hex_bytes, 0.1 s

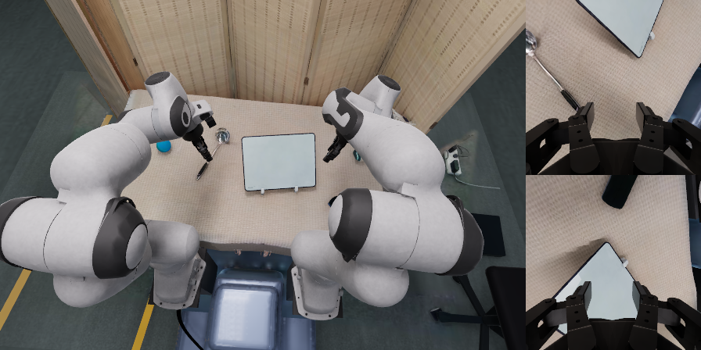R 251 862 530, -27 96 -8, -45 -20 -87, 47. L -188 862 529, 23 97 -9, 46 -19 -87, 48. Camera 1103, 1 89 46, 100 -2 0

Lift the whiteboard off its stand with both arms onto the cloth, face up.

8077958697C97A68A36F786181A8887BE86273B6F7
